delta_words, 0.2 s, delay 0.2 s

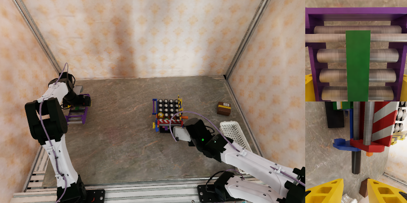R 202 703 391, -1 67 74, 0 -74 67, 30. L -414 768 579, -2 96 27, 100 0 8, 88. Camera 833, 1 78 62, 100 -2 0

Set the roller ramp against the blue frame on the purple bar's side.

R right 0 tipaway 0 open 1 L right 1 down 4 near 1 tipnear 1 close 41
